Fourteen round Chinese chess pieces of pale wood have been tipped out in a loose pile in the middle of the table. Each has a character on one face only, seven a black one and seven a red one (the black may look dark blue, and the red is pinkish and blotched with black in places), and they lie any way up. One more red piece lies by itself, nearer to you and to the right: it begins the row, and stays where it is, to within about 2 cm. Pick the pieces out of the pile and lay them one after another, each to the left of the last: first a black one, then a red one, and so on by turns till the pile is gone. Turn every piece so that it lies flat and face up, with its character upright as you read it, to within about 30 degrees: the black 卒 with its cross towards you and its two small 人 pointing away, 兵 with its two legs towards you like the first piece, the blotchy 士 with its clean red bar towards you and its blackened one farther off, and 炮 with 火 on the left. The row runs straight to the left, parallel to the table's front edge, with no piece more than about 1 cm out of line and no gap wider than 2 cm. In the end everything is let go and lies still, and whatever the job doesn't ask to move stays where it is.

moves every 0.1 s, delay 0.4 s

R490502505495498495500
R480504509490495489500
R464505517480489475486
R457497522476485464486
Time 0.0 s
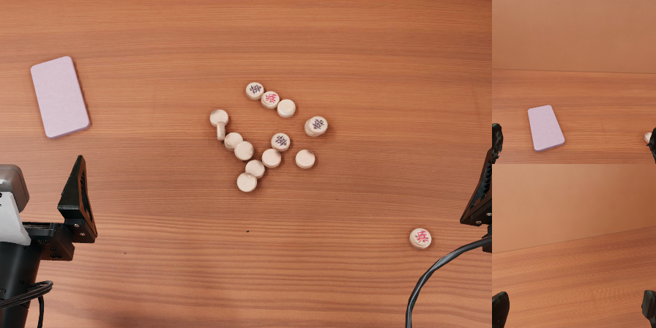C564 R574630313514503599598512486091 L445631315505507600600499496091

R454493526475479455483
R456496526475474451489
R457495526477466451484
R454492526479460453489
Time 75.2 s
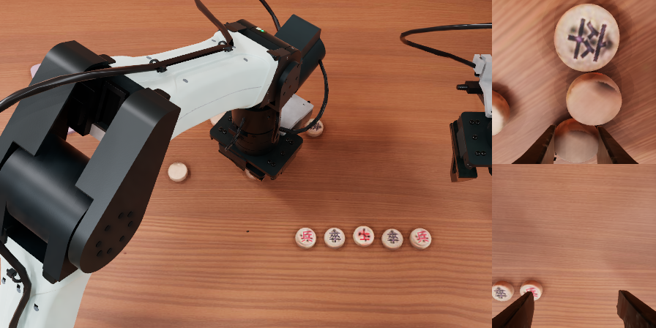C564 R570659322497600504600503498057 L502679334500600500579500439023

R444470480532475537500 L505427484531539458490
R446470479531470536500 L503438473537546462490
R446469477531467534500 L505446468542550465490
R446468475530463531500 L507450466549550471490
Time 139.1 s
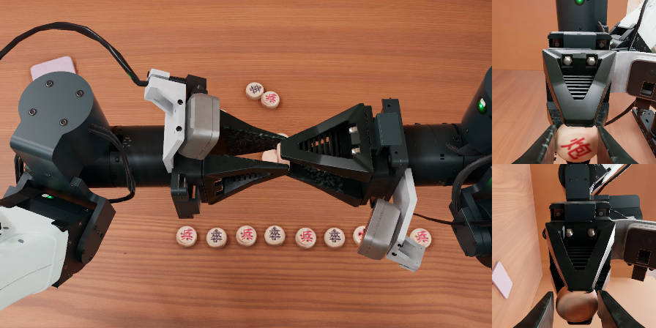C564 R508617307400502498498400500030 L508616308600499500500500400023

R502524550459520492495 L458515507482479509490
R491532559448526489495 L460519512482475512490
R486535562442532485494 L459525520480469520490
R484535562440536483500 L457524529479465527490
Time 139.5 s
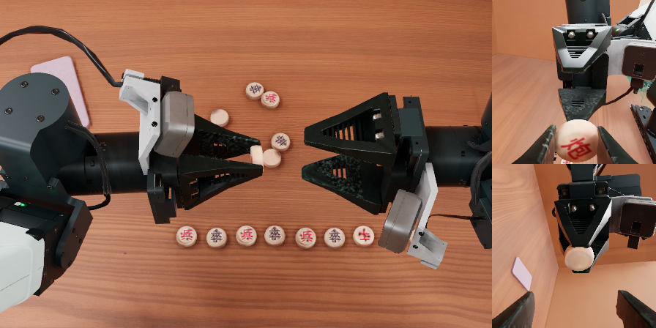C564 R514620310400505504496402519056 L500620309600505508509486401023

R485536563442540481495 L453524536478464535490
R486537564443544479500 L448528539475464541490
R487540565446548476495 L443535539470466546490
R488540566450551473500 L440540538466468549490
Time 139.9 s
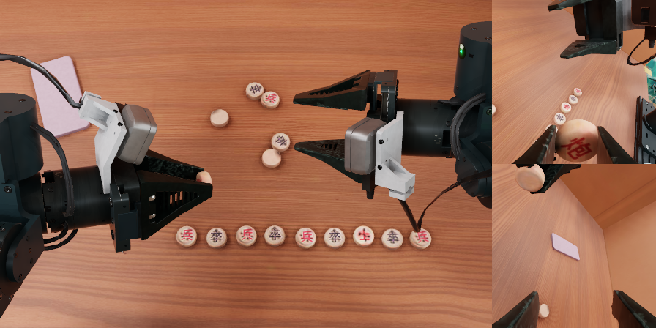C564 R512631325405524519495428570050 L488632308591530527539453421023

R489542567457552470500 L438542536466474549490
R490543567464552468500 L436543536467479549490
R493547560474548468500 L445534531476486540490
R495550553482544469500 L456524526485491531490
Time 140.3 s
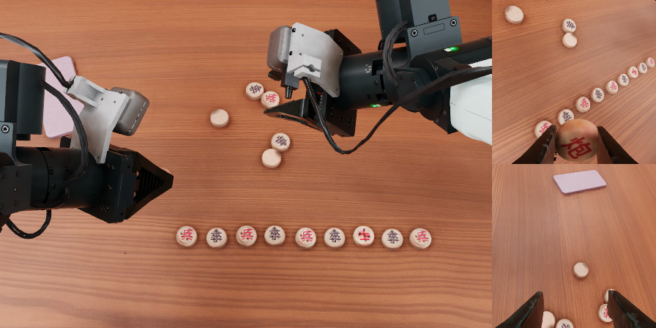C564 R506643342425562525518483597043 L474644315558576530579456458023

R499546536490534476500 L472508518495495519490
R501541525496525483500 L484500515501497511490
R504524512499515490500 L492496511503498505490
R503511508501509494500 L496496511502498503490
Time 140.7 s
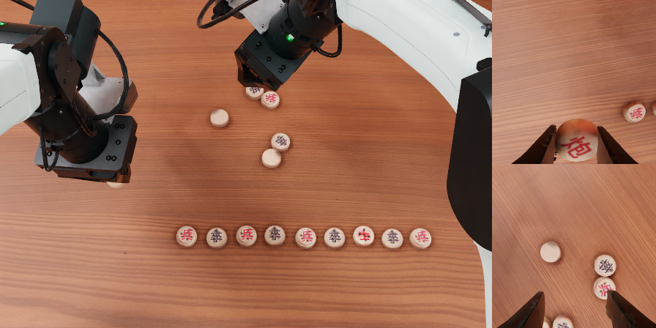C564 R501657360463592516560510580043 L458660323513599501598488485023

R501504504501504497500 L497496510502498502490
R499504502500502498500 L498496510502498501490
R499506500 L499498507
R498506500 L499500504
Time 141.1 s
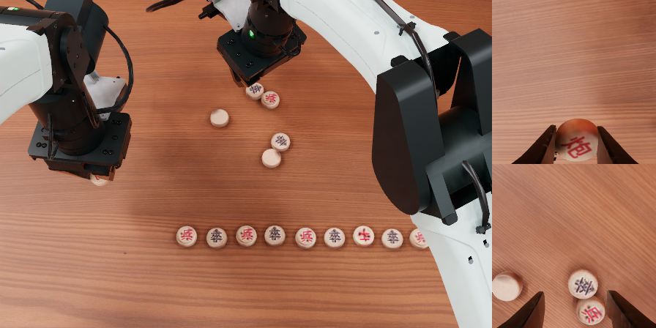C564 R500668366482597514577505564043 L453662325502600498599498487023

R499507499 L499500502
R499505499
R500502500
hold
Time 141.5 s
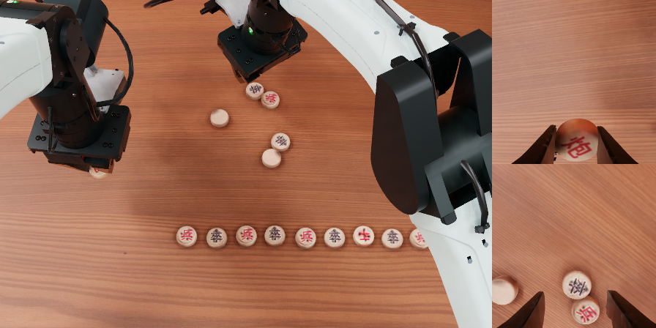C564 R501667368484597516579503561043 L453661327500600499599500488023

hold
hold
hold
R502508499499500498500
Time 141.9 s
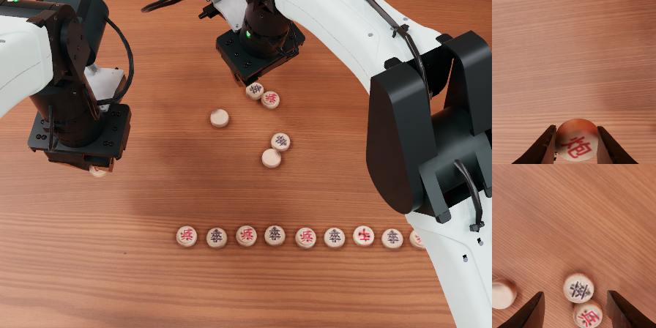C564 R501669367485598515579502561043 L453661327500600500599500488023

R504516499498500497500
R505521497497500496500
R504522495496500496500
R503517496497500497500
R502514496498500498500
R501507498
R500504498
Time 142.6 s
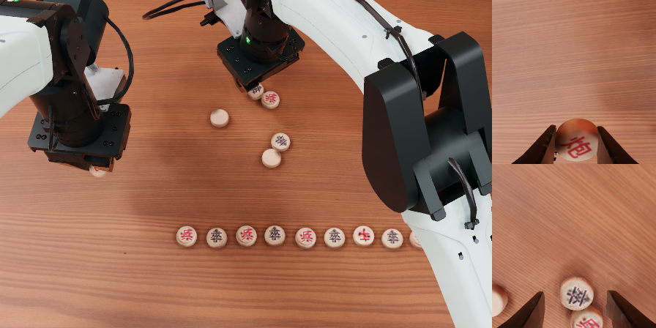C564 R501673367488598513580502560043 L453661327500600500599500488023

R500504498
R500504498
R500504498
R500504498
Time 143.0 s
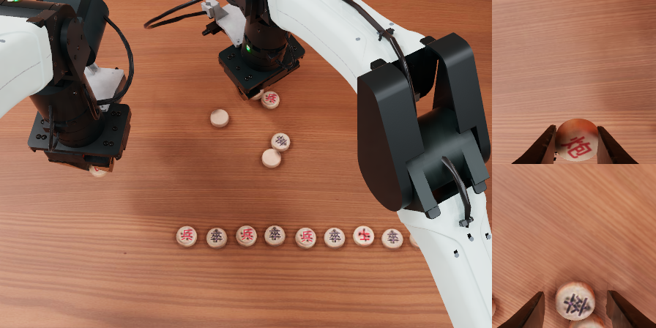C564 R502677366490599511580501560043 L453661327500600500599500488023

R501504498
R502504497
R501503498
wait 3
R500500500500500500471 L490500496500496500490
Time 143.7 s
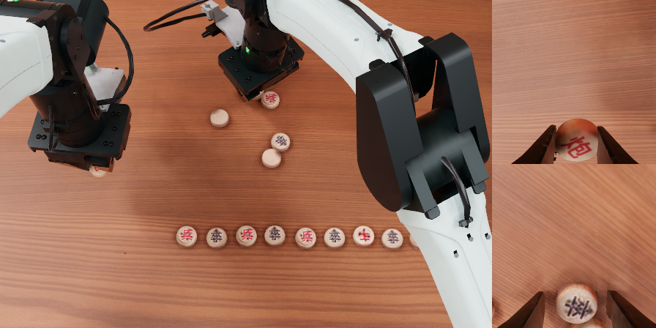C564 R502678366490599511580501560043 L453661327500600500599500488023

R500500500500500500471 L480500493500493500490
R500500500500500500472 L458500484500484500490
R500500500500500500478 L443501475500477500490
R499481502503500502478 L432499467500470500490
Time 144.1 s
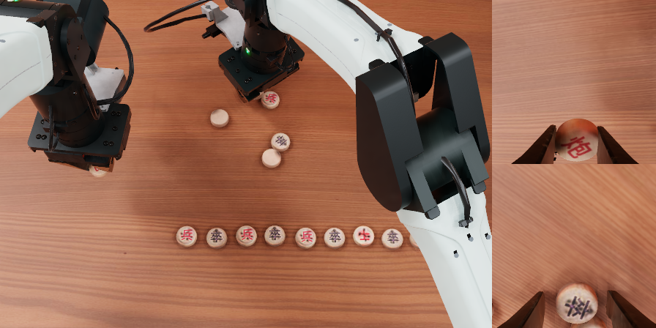C564 R502678366490599511580501560035 L453661327500600500599500489023

R497461505506500504478 L430498467501467501490
R490448492506493504490 L433498468501468501490
R484435480506486503490 L438499469501470501490
R469442456505472503490 L454500474501479501490
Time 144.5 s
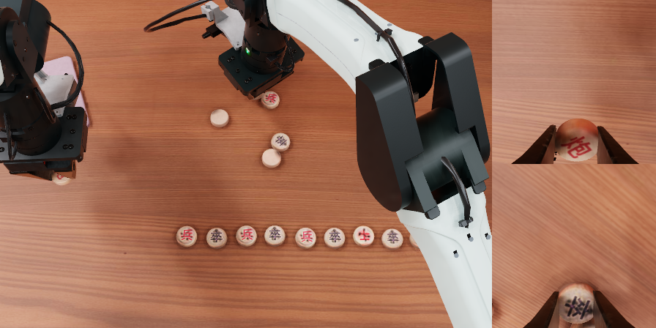C564 R502678366490599511580501560022 L438661324501600498600500509023

R459458437505462503490 L467500480501486501490
R455475424503453502490 L484499488501494501490
R455483420502448502490 L494500493
R455483421502446504490 L499500496
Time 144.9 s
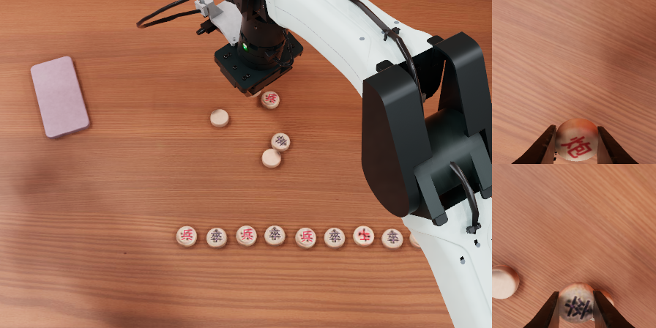C564 R500670361489599511576501565022 L414661316501600499590499544023

R455481422502446505490 L500499496
R455485424502448506490 L500499496
R455490425502451507490 L500499496
R470505450501463507490 L500500496
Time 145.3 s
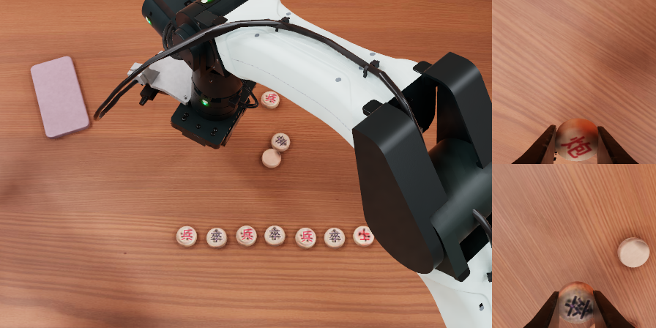C564 R485666337487599506539500592022 L408661313501600499585499552023

R484517474500473506490 L500500496
R497515494499484503490 L500500497
R503513501499491500490 L500500498
R505513502498494498490
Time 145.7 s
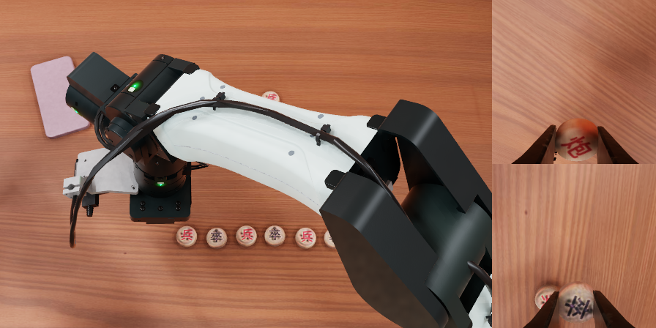C564 R472667315485599500494500600022 L408661313501600499586499552023

R506513502498496497490
R507510502498497498490
R506507503499498498490
R506503504
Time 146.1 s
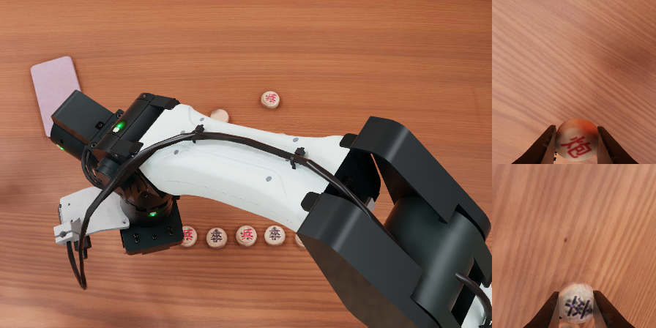C564 R467672307483598497473498596022 L408661312501600500586499551023

R505503504
R505502504
R505501504
R505501504
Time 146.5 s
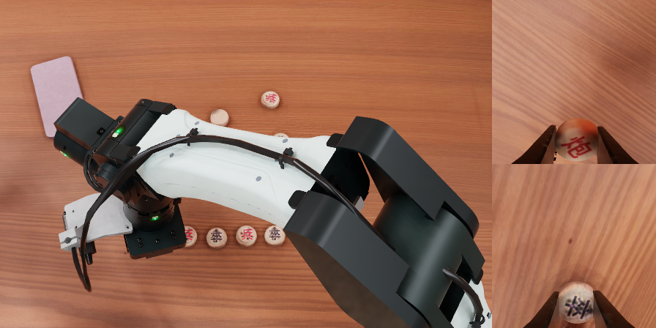C564 R468676307485599496471500596022 L408661312501600500586500551023

R505501504
R504501503
R502501501
hold
hold
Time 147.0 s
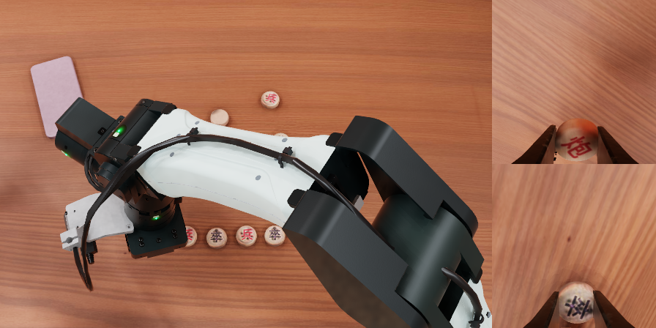C564 R468676308486599496470500595022 L408661312501600500586500551023

hold
R500501499
R499502499
R499502499499500500514
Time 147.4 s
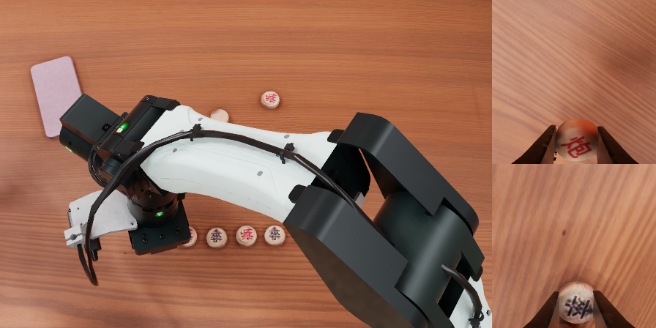C564 R469677308486599496469500595023 L408661312501600500586500551023

R500502499499500500510
R499501499500500500508
hold
R496484501502501504500
R494470502503501506500
R505457504503504505500
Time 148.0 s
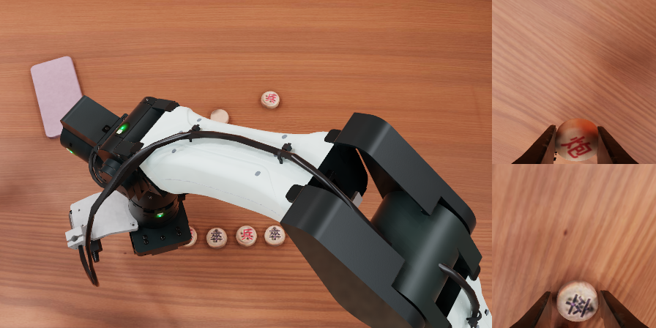C564 R469677308487599495469500595033 L408661312501600500586500551023

R515444507504507505500
R538448515504515504500 L513500500500497500490
R558462519504521502500 L526500500500495501490
R573478521502526498500 L551501501501489501490
R576486521502528496500 L570502504503484502490
R574487521503530496500 L582503503504477501490
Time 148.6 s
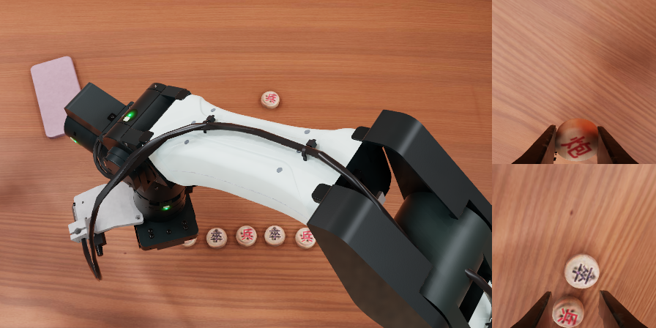C564 R473670309486599496472500596032 L408661312501600500586500551023

R574486521503531496500 L585504501504471500490
R574485522503531497500 L583510500504468499490
R575486521503531496500 L580515499504466498490
R576488519502529495500 L551527495502470498490
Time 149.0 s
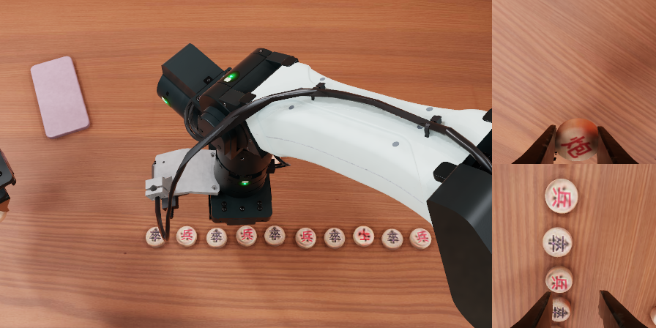C564 R498665313490599497497503600032 L426661312499600502584500555023

R577489518502528495500 L523537493500475498490
R574489518502525496500 L505537490494483500490
R570489517502521496500 L503531489491490500490
R553489513503514496500 L505522492492496499490
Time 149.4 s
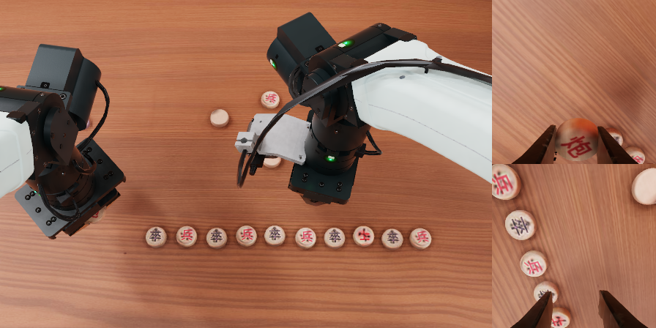C564 R521664319493600498527504596032 L452663312499600508574495568023

R538490510503508497500 L508519493492498498490
R519490507504502498500 L509516493493500498490
R509490506504500499500 L509514494493500497490
R503490506504499499500 L508510495495501498490
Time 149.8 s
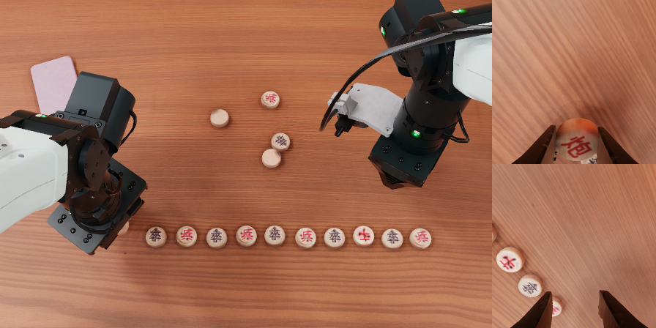C564 R546663324497600496555505583032 L457672312500600509558493581023

R502490506504499499500 L507508495495501498490
R502490506504500499500 L506507496496501499490
R502490506505500499500 L506507496496501499490
R501490506504500499500 L506506496497501499490
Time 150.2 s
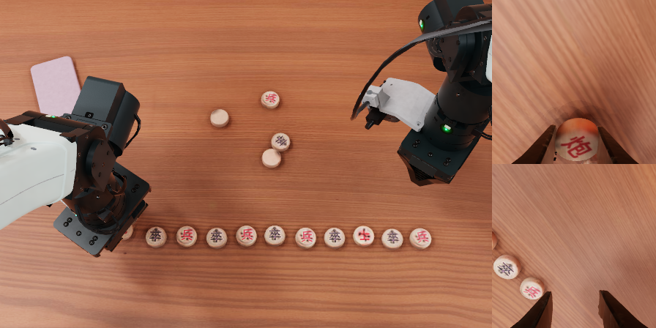C564 R555663325498600495561505579032 L458676311501600506557495582023

R501491506504500499500 L506506496497501499490
R500494505503500499500 L505504497
R500497502 L503503498
R500498501 L501501499
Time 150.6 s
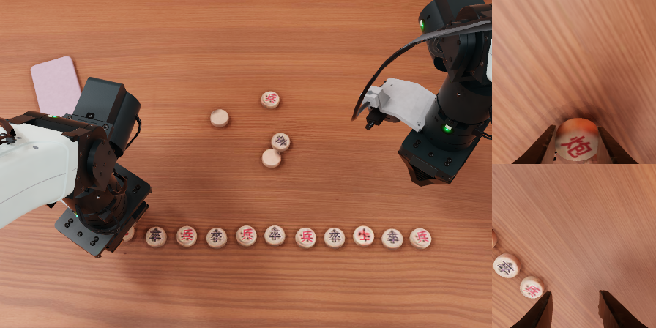C564 R556663325498600496561504579032 L458677311502600504557496582023

hold
hold
hold
hold
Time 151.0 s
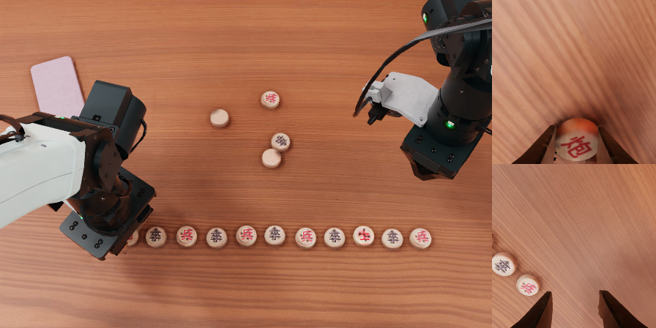C564 R556661326499600498561502579032 L459678310502600502557497582023

R487499505501501501500 L500501500
R476499509 L500502500499500500490
R453499517502504501500 L500502500499500500514
R436503522502508501500 L500502500499500500510
R426508523501511502506 L500502500499500500508
R424509524501515503506
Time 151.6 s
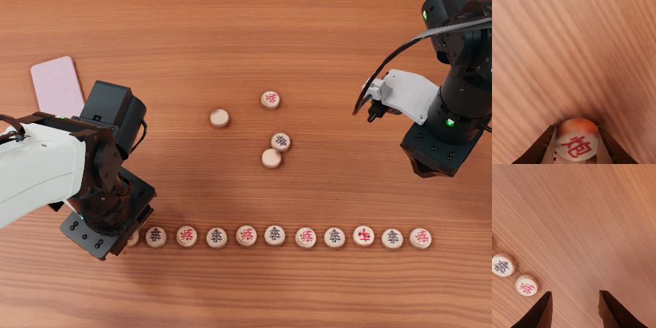C564 R555660327499600500561500580032 L459678310502600502557497582023

R424508525501517504506 L501489506505500499500
R424508525501517505500 L502479510509500498500
R424510525500517505500 L492462514508502499500
R423512526500516505500 L481449517505503501500
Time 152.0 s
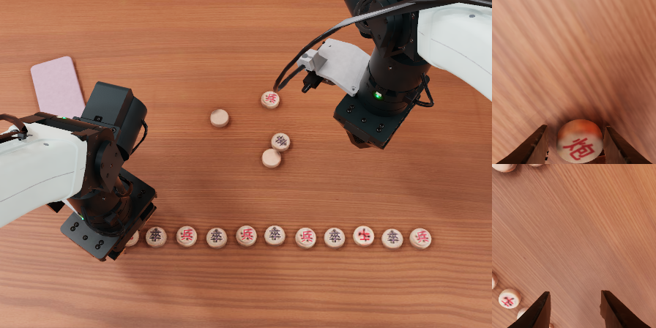C564 R533657337496600508561496579036 L459679309502600501557498582033

R431525524499515505500 L458454528501507502500
R439538522499514505500 L440463538500511502500
R465547512497511503500 L443477532499512502500
R484550504495509501500 L456487522498514502500
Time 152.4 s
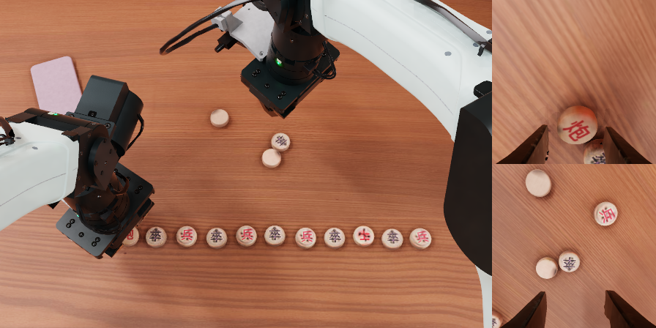C564 R507654348491599514570496572040 L458673310503600502557497582033

R496537499495506500500 L475491512500512502500
R501529495495504498500 L486493508501508502500
R503528492494503497500 L492494504501505502500
R503528492494502497500 L493495504501503502500
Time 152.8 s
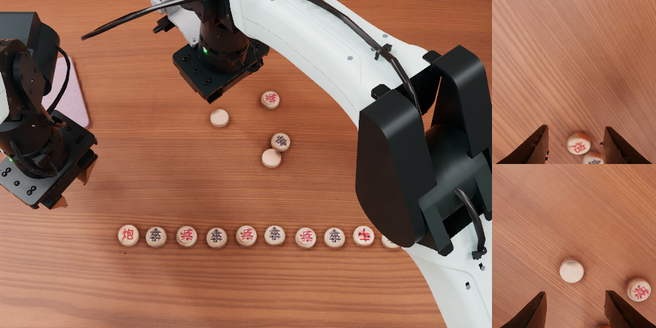C564 R488661356486597519576499564040 L443663320502600500559499581033

R503528492494502497500 L493495504
R503528492494502497500 L493495504
R503524493495501497500 L493496503
R501515495497501499500 L495498501
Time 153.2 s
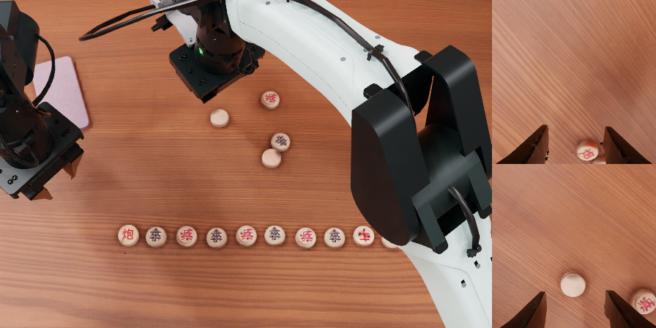C564 R487662358485597520578499562040 L440662321502600499565500576033

R499505498 L497499501
hold
R499498499
R499498500
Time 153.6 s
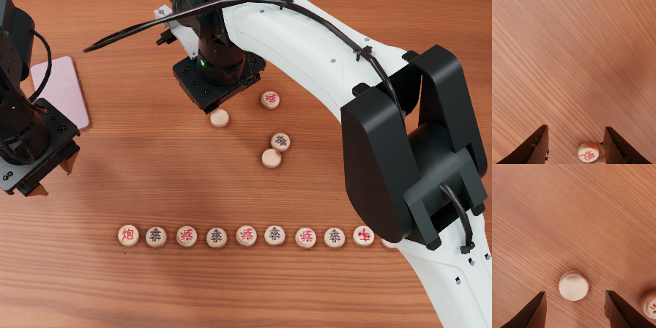C564 R488668356488598516579500561040 L439661322501600500566499575033

R499498500
R499497500
R499497500
R499497500
R499497500
R500497500
R500498500
R500505499498499499500
R499512497497499499500
R500517497496499498500
R501523496496499497500
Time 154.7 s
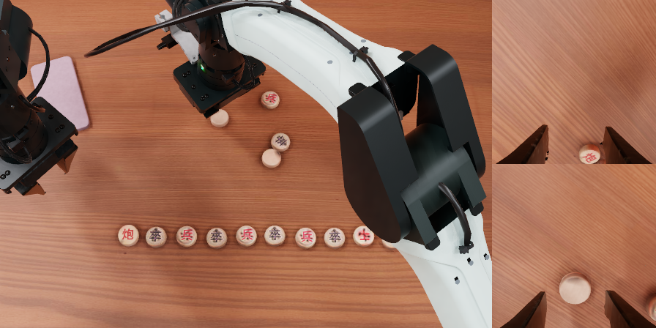C564 R488670356488598515580500560040 L438661322500600500566500575033

R502523497496499497500
R502519497496500498500
R501514498497500498500
R501511499
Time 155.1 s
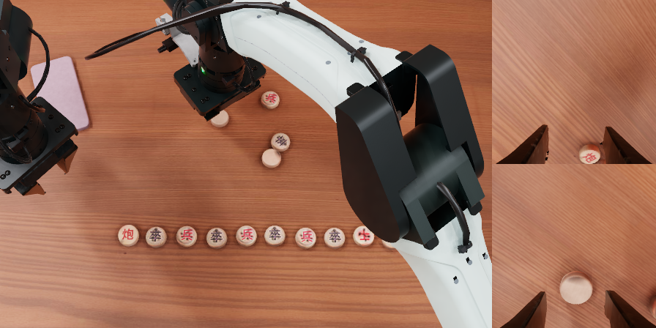C564 R488671355489598514580500560040 L438661322500600500566500575033

R501509500
R500507500
R500506500
R500506500
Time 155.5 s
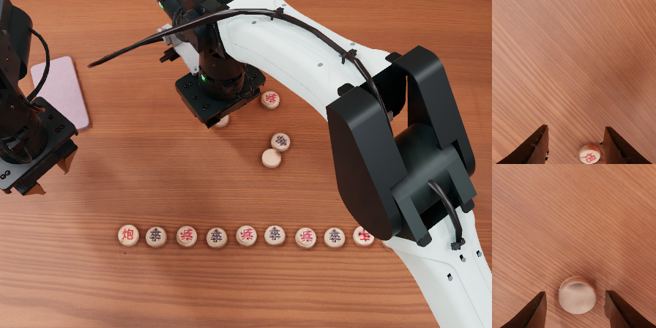C564 R489675354491599511580501561040 L438661322500600500566500575033

R500504501
R499501501
R499499502
R499499501
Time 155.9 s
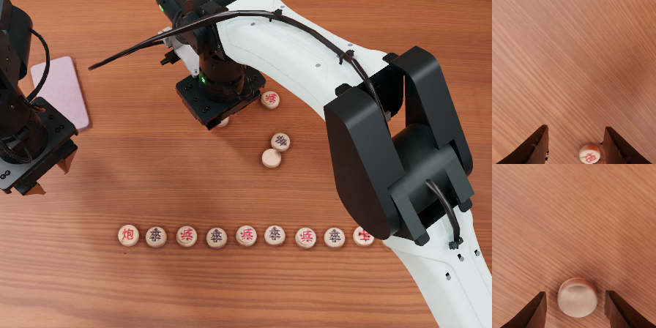C564 R489677354491599510580501561040 L438661322500600500566500575033

hold
hold
hold
R500500500500500500473 L508495498505502497500
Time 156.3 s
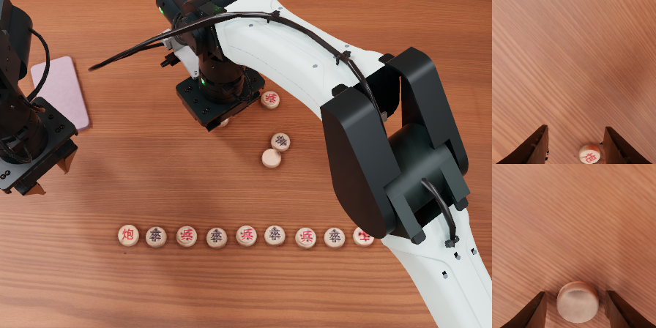C564 R489677354492599510580501561040 L438661322500600500566500575033

R500501500500500500473 L516489497509504493500
R500500500500500500473 L532478493520511486505
R500500500500500500477 L544470489530517480505
R498481502503500503477 L552466486536525475508
R496462505506500505477 L557467485538531474505
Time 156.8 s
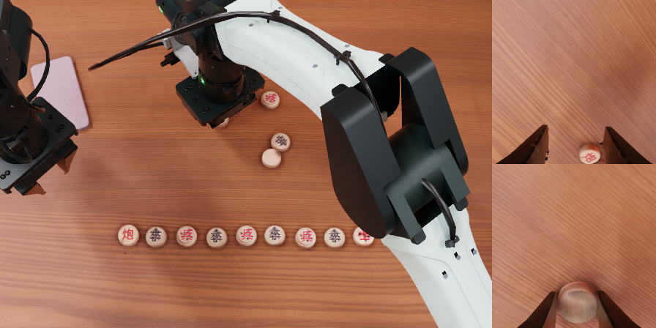C564 R489677354492599510580501561025 L438660322501600501566499575033

R499446500506507513490 L558471484539536474507
R501431496506515521490 L557473483539539476505
R507425482504526534490 L555473482540541478507
R514431472500533542490 L554472480541543480505
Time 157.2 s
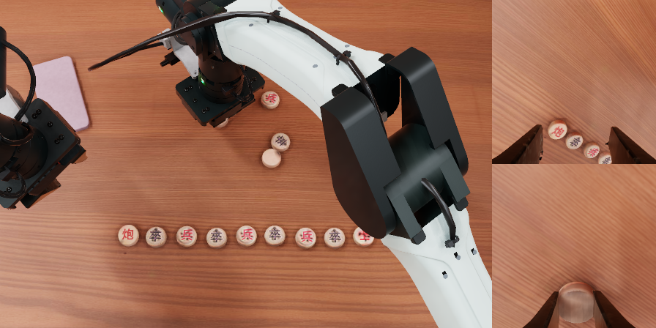C564 R489677354491599510580501561023 L448650322521592533572463558041

R524442458490536549490 L553471477542544482507
R524449451483536555490 L553471475542545484505
R524451444476530560490 L552472473541545486500
R523451440471523563490 L550474470539544488500
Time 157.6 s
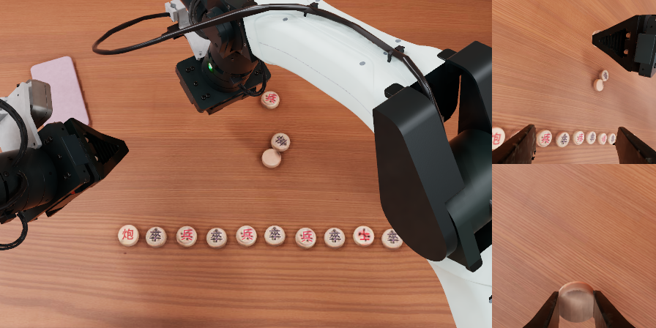C564 R487661352470593522585516550023 L462640320554563556572431508050

R525448434465511563490 L549480467534542491500
R527448428462500561490 L545484466529539493500
R528449425462489551490 L542486467526536495500
R527452423463481541490 L540488469524533497500
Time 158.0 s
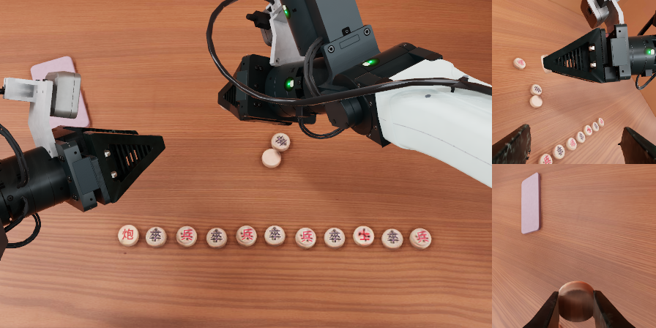C564 R494646342436568535577560524023 L474630320579530553557432453055

R521463435470480527490 L533492473517527498500
R516475448475482515490 L526491478513521499500
R510489466482488507490 L516492485508513499500
R507495480490494503490 L509494488505508500500
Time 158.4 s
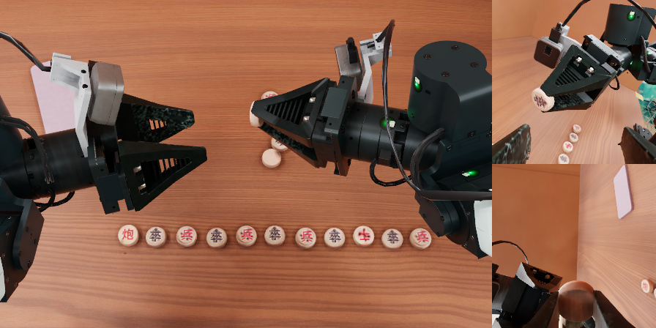C564 R502628326408520533523597503023 L487619315596505526526462411055

R505500488494497501490 L505498491502506500500
R505502493 L504497492503505500500
R505501495 L504496492504504500500
R505501496 L504497492503504500500
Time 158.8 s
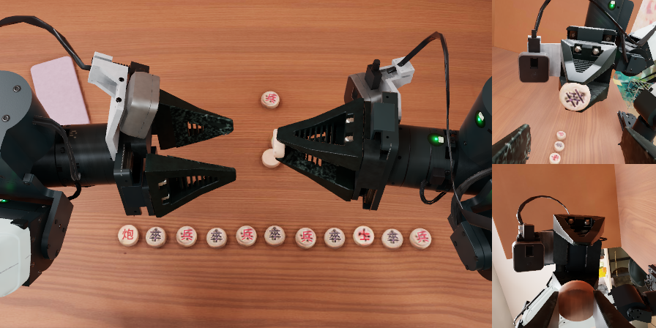C564 R507616310401502514499598482023 L496617310600500505505477403055

R503501496 L503497494503503500500
R502501498 L502497495503502500500
L501497497
L500497498
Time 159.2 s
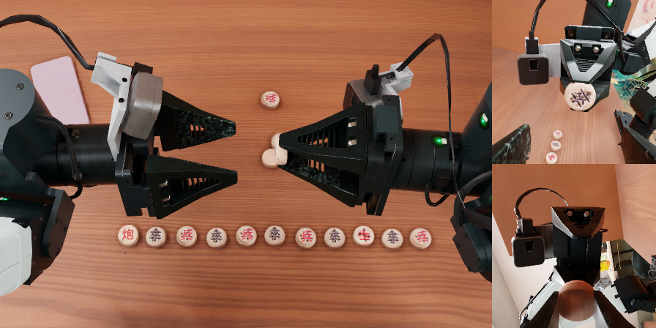C564 R507616309401502511499598478023 L496617309600500503503476403055

L500498499
hold
hold
hold
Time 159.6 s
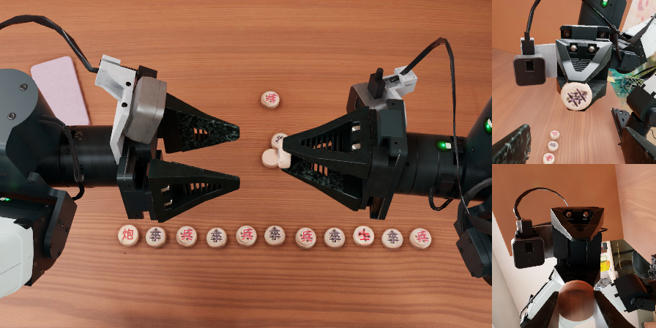C564 R508616308401502512499598478023 L497617308600501500500478402055

L508499501
L517499503
L524499504499499499500
L527502508498497500500
L522505511496495500500
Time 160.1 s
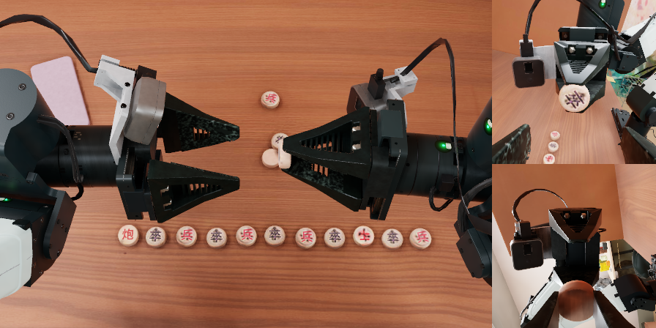C564 R508616308401502512499598478023 L497616308600500500500479402055

L517505512496494500500
L509506512496494500500
L504505511496495500500
L501505510496496501500
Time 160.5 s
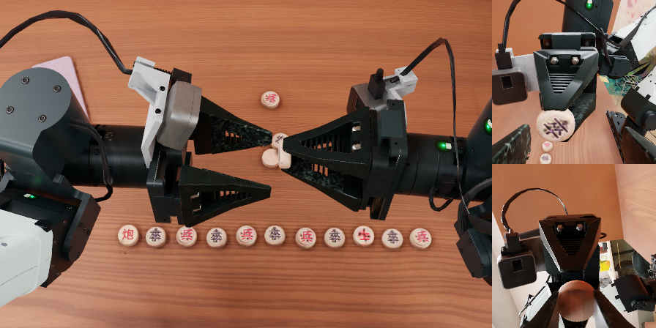C564 R508616308401502512499598478023 L505615305600500495495482402055

L501504508496497501500
L501505507497497501500
L500505506498497500500
L500505505
